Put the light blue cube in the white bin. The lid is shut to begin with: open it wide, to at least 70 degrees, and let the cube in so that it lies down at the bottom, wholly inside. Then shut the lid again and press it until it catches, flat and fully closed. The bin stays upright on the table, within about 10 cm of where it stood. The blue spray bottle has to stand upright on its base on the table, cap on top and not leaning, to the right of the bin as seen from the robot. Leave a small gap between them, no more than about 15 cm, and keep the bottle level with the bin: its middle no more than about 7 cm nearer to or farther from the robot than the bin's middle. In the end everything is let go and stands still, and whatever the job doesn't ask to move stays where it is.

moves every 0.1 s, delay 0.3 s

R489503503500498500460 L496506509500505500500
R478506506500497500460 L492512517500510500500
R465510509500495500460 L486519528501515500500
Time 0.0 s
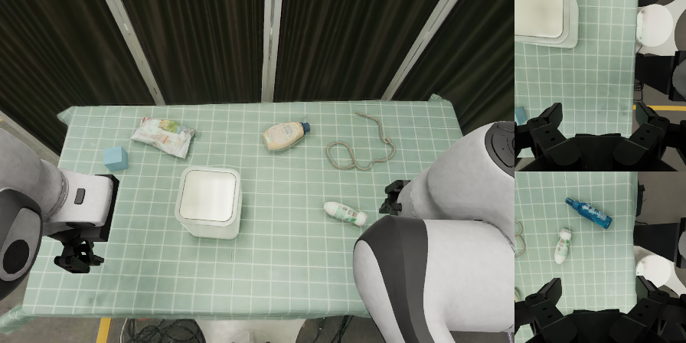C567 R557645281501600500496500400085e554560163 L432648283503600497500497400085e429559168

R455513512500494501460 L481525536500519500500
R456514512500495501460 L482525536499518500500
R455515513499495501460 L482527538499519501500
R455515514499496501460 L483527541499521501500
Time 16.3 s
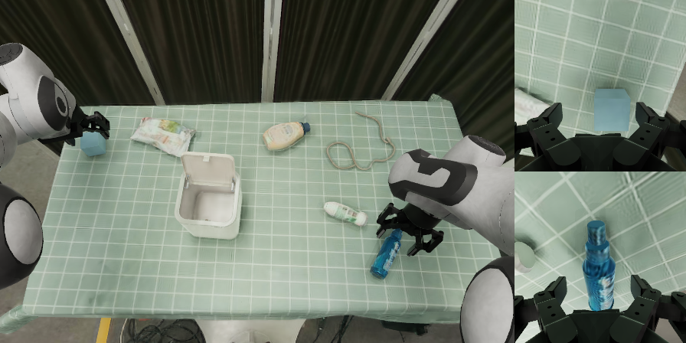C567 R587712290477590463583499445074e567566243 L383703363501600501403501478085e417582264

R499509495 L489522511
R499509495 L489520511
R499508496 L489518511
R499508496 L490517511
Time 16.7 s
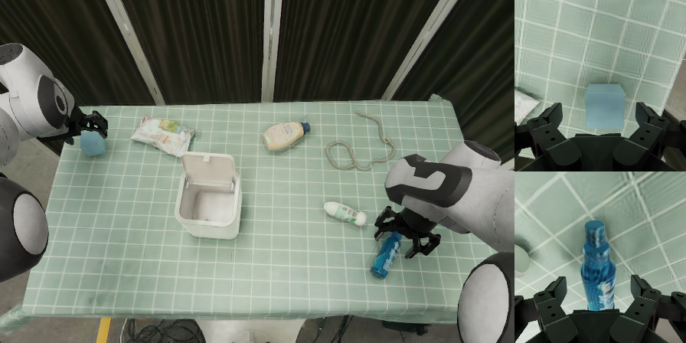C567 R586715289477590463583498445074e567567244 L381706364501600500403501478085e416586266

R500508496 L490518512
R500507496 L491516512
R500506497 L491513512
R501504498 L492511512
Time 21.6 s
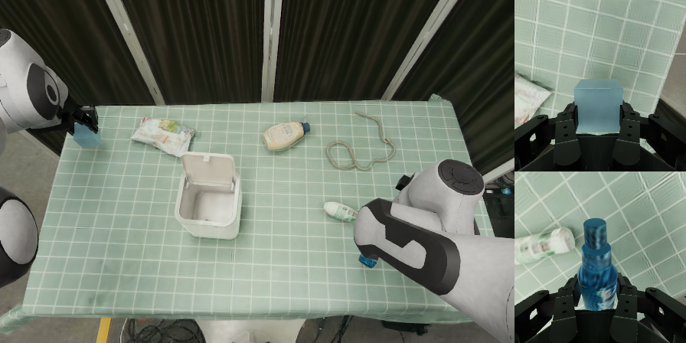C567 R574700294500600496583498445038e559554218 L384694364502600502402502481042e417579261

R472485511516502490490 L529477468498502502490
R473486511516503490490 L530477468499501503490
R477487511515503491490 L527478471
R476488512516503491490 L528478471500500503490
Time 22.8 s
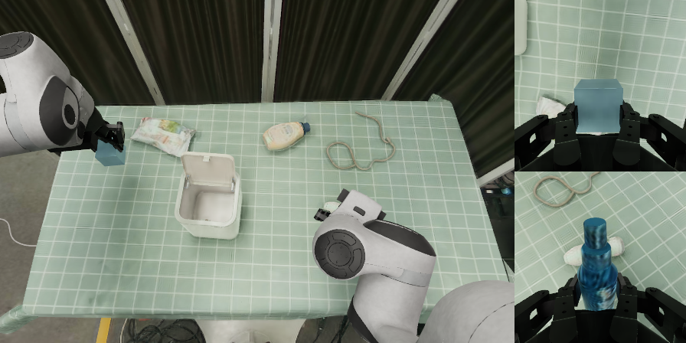C567 R551693300530588538582497442038e552553209 L413677341502600500400502492042e427560236

R469495525517501490490 L527476472499500502490
R467498525518501490490 L527475471499500502490
R469500525517501491490 L525476473
R466502525517501491490 L527476473500500502490
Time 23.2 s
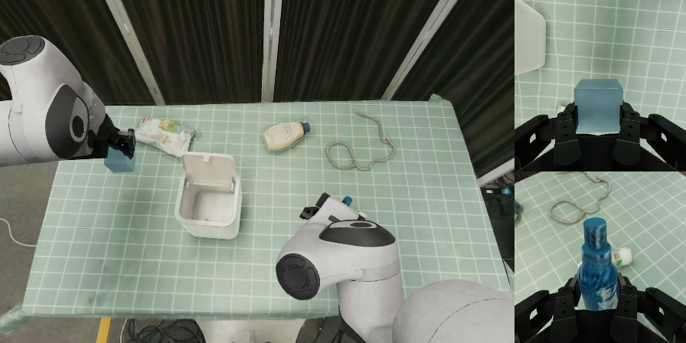C567 R545691303540577549580496441038e549553210 L422671334502600500400502495042e429556227

R464503525517501491490 L528476472500500502490
R465503525516501492490 L526478475500500503490
R463507525517501492490 L530480475499500503490
R462511525517501492490 L533482476499500502490
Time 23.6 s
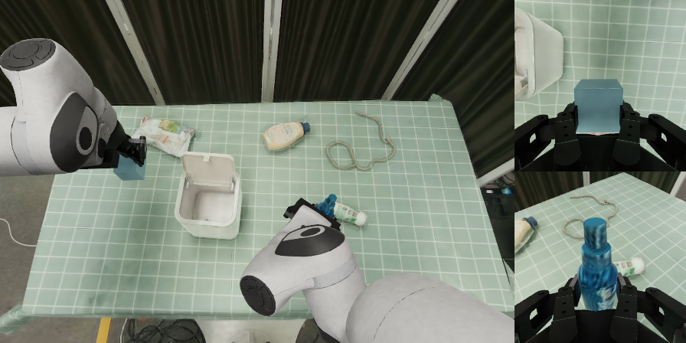C567 R538690306549563560579496439038e546554216 L431665326502600500400502498042e430553218

R465513523516500493490 L531485479499500502490
R470523520512500496490 L535490482500500502490
R478529517508500498490 L538494484500500502490
R484530515506500500490 L536497486500500501490
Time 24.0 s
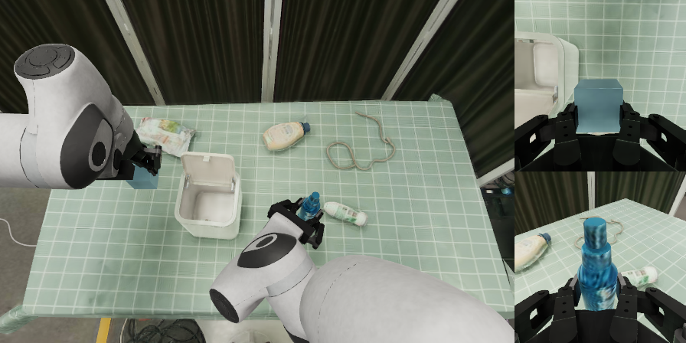C567 R530690310555549568579497438038e543558226 L442661319501600500400501501042e431552210

R489527514505500500490 L539501489500500501490
R491522513505500501490 L538503492
R491518512504500501490 L537505495500499500490
R491512512504500501490 L528503500
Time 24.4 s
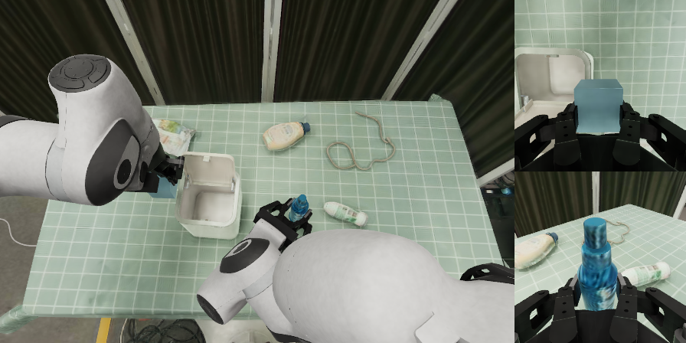C567 R527697311556545569579497438038e540563237 L453661314500600500400500505042e432552206

R491509512505500501490 L524503503
R491507512505499501490 L522504506501498499490
R492506511505499501490 L522505507
R492506510505499500490 L522506507
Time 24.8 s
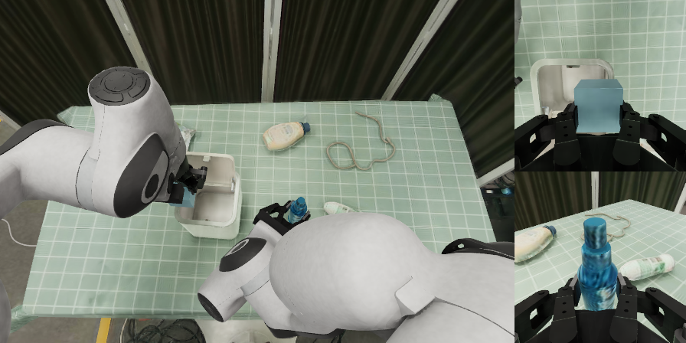C567 R527701311557545569578497438038e540566242 L462662311499600499400499507042e433552206

R493505510505499500490 L520506507
R492505510505499501490 L518505508501498498490
R492505511505499501490 L517504508501498498490
R493505511504500501490 L516504508501497498490
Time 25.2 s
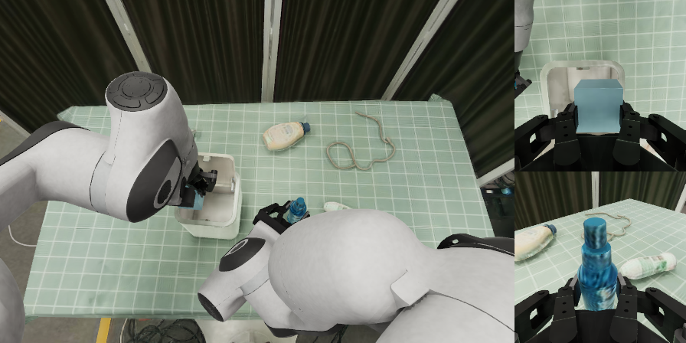C567 R527702311557545569578497438038e540567243 L466664310499600499400499508042e434552206

R493505511504500501490 L517504508501497498490
R493505511504500501490 L515503508501497498490
R492504510504499500490 L513502508501497498490
R492504510504499500490 L510501508501496498490
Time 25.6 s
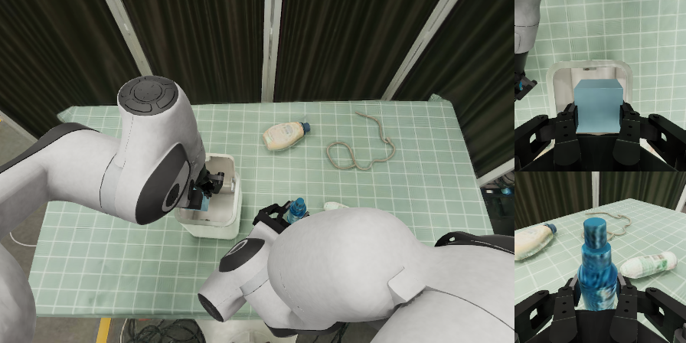C567 R527703311557545569578497438038e539568244 L469665310499600499400499509042e434552207

R492504510504499500490 L509501509500496498490
R493504510504499501490 L507501508500497499490
R494504508504500501490 L505500507
R496504505 L503499506
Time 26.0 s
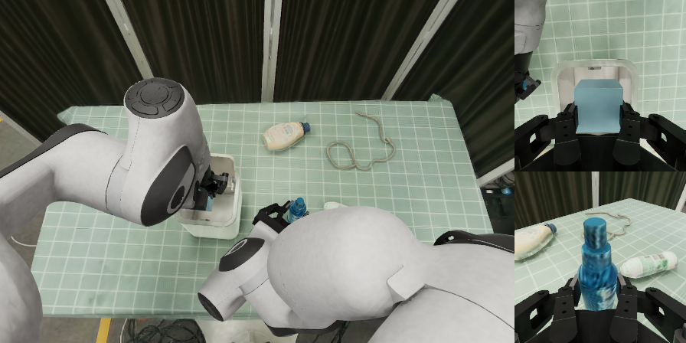C567 R526703312557544569578497438038e539568244 L471665310499600500400499508042e435552208

R497504503 L501498505
R498504501 L500498503
R499504500 L499499501
R499504499 L498499499
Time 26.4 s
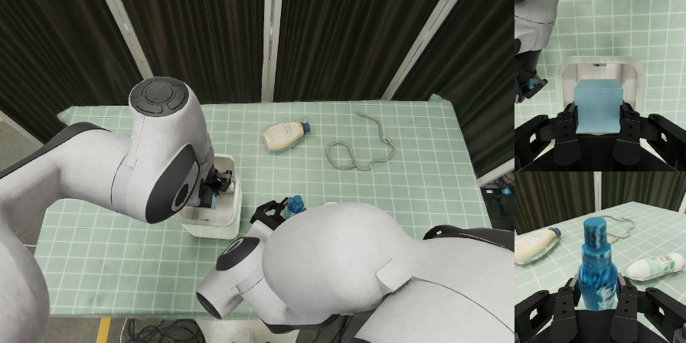C567 R525703314557542571578500438038e538569246 L472666311500600500400500507042e435552209

R499504499 L498499498
R499503499 L499499498
R499503499 L499499498
R499503499 L499499498
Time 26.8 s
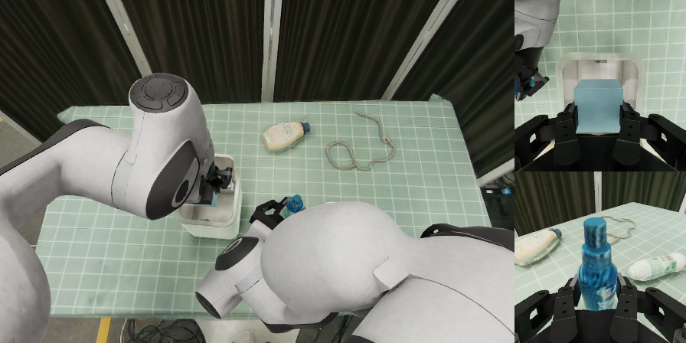C567 R525703314557541571578500438038e538570246 L472665312500600500400500506042e435552210

R499503499 L498499498
R499503499 L498499498
R499503499 L498499498
R499503499 L499499499
R499503499
R499503499
R499503499
R499503499
R499503499
R499503499 L499508500
R499503499 L499516500
R499503499 L499530500
R499503499 L499543501
R499503499 L499550502
R499503499 L500549503
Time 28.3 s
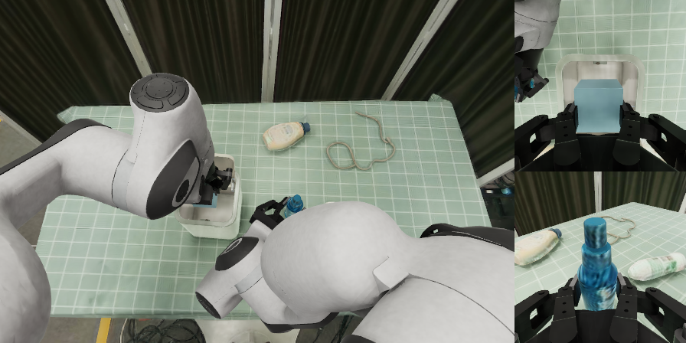C567 R525703314557541571578500438038e538570246 L472667311500600499400500506042e435553212

R499503499 L500543503
R499503499 L500530504
R499503499 L500524504
R499503499 L500520504503500500490
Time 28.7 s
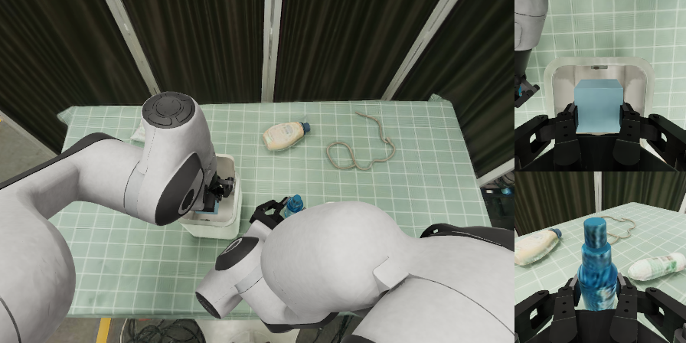C567 R525703314557541571578500438038e538570246 L472679311500600498400500507042e437553217

R499503499 L499519503503500500490
R499503499 L499519503
R499503499 L499519502
R499503499 L499519502
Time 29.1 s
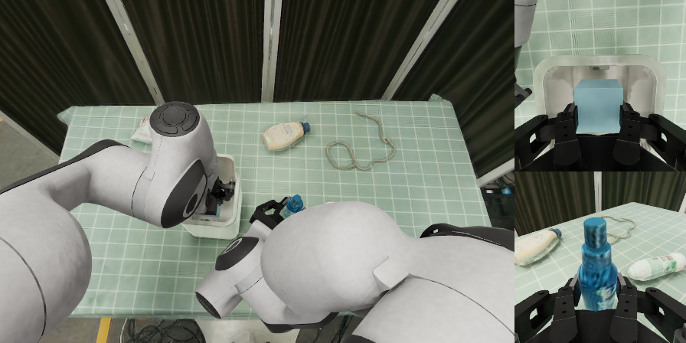C567 R525703314557541571578500438038e538570246 L472684312500600497400500508042e437554222

R499503499 L499518502503499500490
R499503499 L499517502503499500490
R499503499 L499514502503499500490
R499503499 L499511502
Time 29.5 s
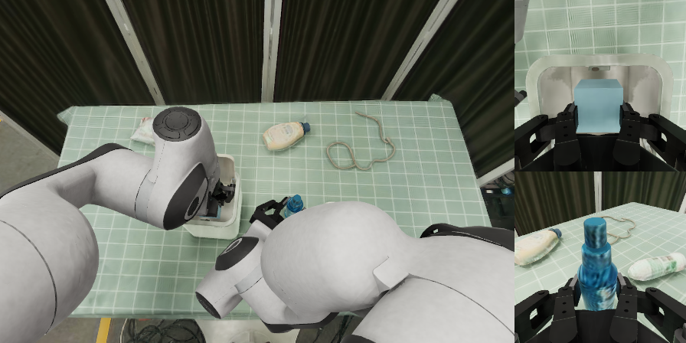C567 R525703314557541571578500438038e538570246 L472687312500600497400500508042e438555224

R499503499 L499509502503499500490
R499503499 L499508502503499500490
R499503499 L499507501
R499503499 L499505500
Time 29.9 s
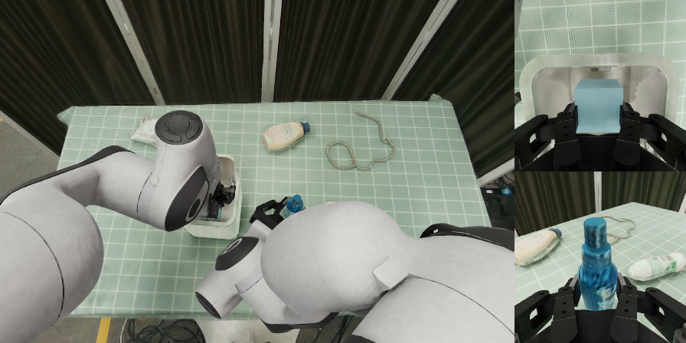C567 R525703314557541571578500438038e538570246 L472689312500600498400500508042e438556225

R499503499 L499502500
R499503499
R499503499
R499503499
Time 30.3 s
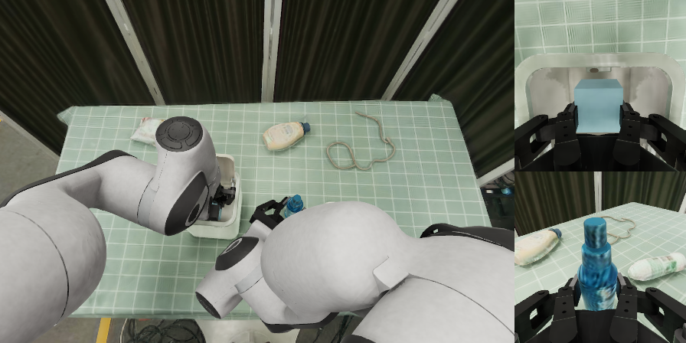C567 R525703314557541571578500438038e538570246 L472691312500600500400500508042e438556226

R499503499
R499503499 L500499501500500500515
R499503499 L500498500500500500515
R499503499 L501498500500500500515
R499503499 L501498500500500500509
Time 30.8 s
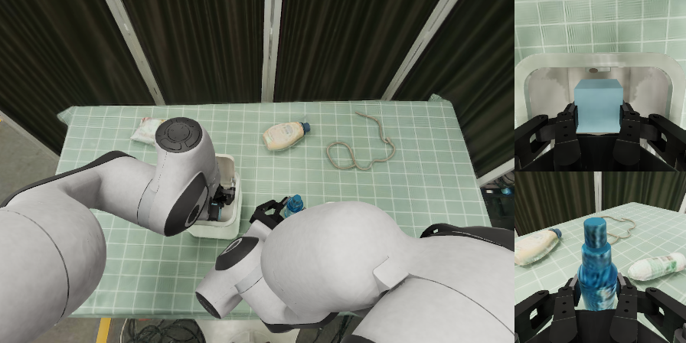C567 R525703314557541571578500438038e538570246 L472691312500600500400500508042e438556226

R499503499
R499503499
R499503499
R499503499
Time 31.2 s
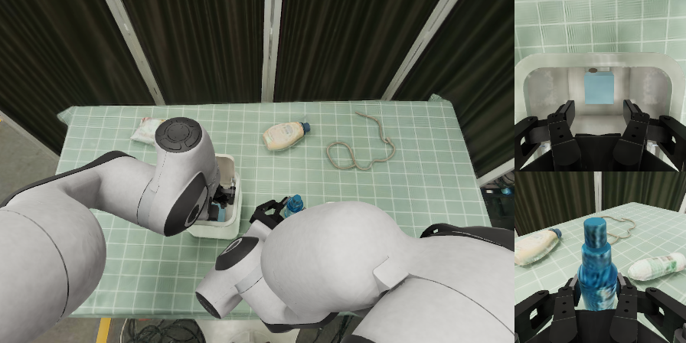C567 R525703314557541571578500438038e538570246 L472691312500600500400500508057e438556226

R499503499
R499503499
R499503499
R499503499
R499503499
R499503499
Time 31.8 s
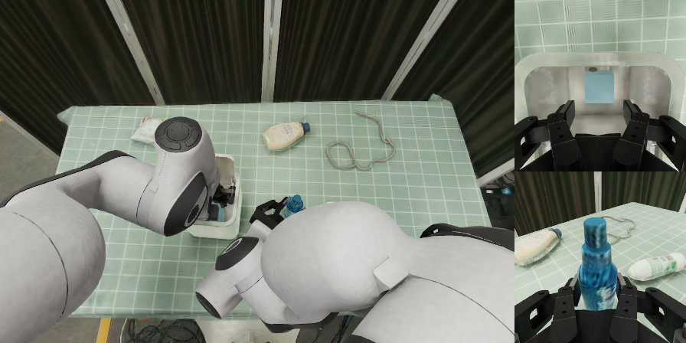C567 R525703314557541571578500438038e538570246 L472690312500600501400500508057e438556226

R499503499 L500489499499500500460
R499503499 L500478500499500500460
R499503499 L500460500499500500460
R499503499 L500446499499500500460
R499503499 L500433501499500499466
